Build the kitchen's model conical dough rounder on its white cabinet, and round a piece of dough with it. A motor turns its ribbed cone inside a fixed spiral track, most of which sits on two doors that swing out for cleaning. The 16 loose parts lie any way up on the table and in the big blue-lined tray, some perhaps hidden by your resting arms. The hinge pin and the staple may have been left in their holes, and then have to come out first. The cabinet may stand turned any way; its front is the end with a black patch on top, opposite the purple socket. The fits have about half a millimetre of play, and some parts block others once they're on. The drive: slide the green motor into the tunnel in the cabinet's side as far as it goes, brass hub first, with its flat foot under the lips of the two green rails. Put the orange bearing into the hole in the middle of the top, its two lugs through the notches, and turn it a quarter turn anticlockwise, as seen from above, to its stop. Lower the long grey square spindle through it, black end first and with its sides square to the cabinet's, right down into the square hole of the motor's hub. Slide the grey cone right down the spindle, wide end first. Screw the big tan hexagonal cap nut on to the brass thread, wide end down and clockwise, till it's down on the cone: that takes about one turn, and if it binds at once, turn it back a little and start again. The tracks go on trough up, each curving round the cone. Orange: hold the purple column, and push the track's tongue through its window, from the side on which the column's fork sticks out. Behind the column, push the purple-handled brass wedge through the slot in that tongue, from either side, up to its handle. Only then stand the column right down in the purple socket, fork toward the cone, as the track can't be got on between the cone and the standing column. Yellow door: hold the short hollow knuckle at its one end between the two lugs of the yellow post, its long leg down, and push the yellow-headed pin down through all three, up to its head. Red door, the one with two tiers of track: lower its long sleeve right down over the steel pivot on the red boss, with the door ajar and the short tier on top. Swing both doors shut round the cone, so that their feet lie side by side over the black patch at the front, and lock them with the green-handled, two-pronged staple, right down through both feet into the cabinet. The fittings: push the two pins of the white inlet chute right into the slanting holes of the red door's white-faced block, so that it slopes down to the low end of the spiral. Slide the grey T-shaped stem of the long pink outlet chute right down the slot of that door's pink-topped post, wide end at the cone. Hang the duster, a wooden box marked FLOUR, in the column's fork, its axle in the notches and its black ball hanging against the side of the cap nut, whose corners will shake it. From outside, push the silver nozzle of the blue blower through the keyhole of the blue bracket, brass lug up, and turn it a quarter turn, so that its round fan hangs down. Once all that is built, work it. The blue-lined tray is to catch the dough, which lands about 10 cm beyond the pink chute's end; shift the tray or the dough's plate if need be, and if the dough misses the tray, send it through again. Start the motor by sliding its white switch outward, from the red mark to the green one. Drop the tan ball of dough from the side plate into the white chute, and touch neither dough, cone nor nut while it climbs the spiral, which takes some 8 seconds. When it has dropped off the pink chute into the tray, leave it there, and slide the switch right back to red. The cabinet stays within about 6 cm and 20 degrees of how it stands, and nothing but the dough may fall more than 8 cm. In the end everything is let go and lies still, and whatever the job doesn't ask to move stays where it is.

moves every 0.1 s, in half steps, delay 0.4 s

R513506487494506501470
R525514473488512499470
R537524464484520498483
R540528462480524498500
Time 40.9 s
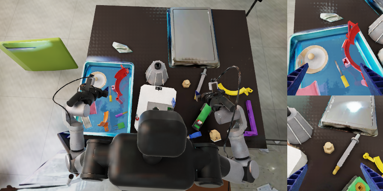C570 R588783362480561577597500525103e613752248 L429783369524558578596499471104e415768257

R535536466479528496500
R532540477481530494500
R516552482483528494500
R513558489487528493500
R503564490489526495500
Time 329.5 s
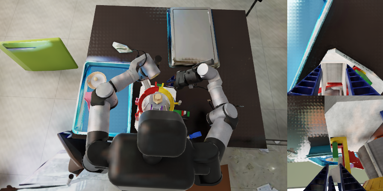C570 R532798376434575507486496401023e591737308 L496794382489596525591499541044e454720325

L505506491
L505506491
L505506493
L503506494
L503506494
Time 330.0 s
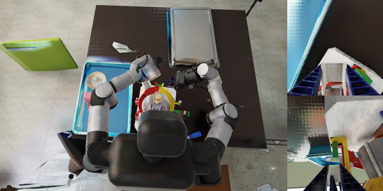C570 R532798376434575507486496401023e591737308 L497794381489596525591499541044e454720325

L503506494
L503506494
L505508491
L505508487
L507510485
L507510485
L507510487
L507510487
L507510487
L507510487
L507510487
L505510487
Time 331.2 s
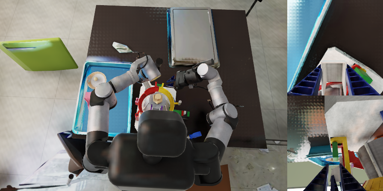C570 R532798376434575507486496401023e591737308 L497794381489596526591499541044e453720325

L505510487
L507510487
L503506494500500500490
L500500498
L500500498500500500520
L500502498500500500520
L500502500500500500516
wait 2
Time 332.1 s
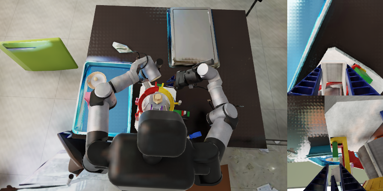C570 R532798376434575507486496401023e591737308 L497794380489596526591499542045e453720325

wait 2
L500488496
L503476492
L505458489
L507450487
L496456484497504494511
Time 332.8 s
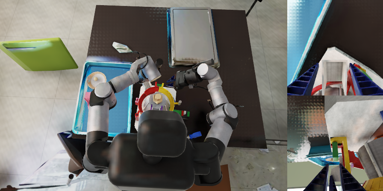C570 R532798376434575507486496401023e591737308 L497794380489596526591499542062e453720325

L484468480495508488511
L461492474490512481506
L450510467487518475500
L442518468489514473500
L445516470489512473500
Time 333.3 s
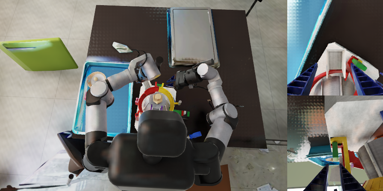C570 R532798376434575507486496401023e591737308 L497784377492597525592497540070e447716325

L443516470491510475500
L443514472496508476500
L443516470498506480500
L443516472500502482500
L443518472501500486500
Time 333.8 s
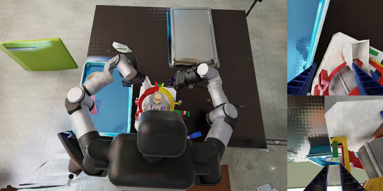C570 R532798376434575507486496401023e591737308 L483786369518597515593479529073e422720319

L441518472503498488500
L443518472505498489500
L441520472505496493500
L441520474508496497500
L441520474508496501500
